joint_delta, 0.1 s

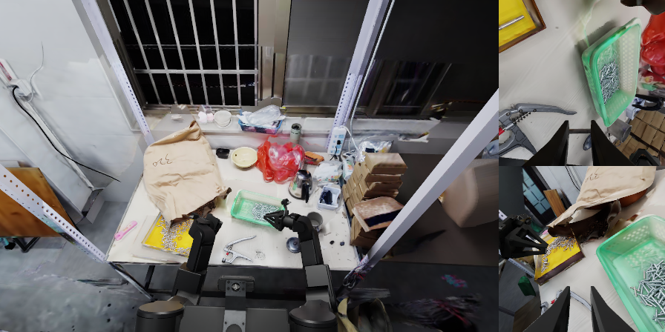R joints -28 15 10 -73 -71 40 61, 514 -90 179, 33 92 -23, 77 -40 -50, 19. L joints 25 -3 -13 104 36 77 -77, 481 133 148, 54 -40 -74, 62 -41 67, 20. Camera -109 -54 1225, 67 4 -74, 5 -100 -2

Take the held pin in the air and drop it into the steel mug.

R512437520533466529476502 L507598606492574462530498
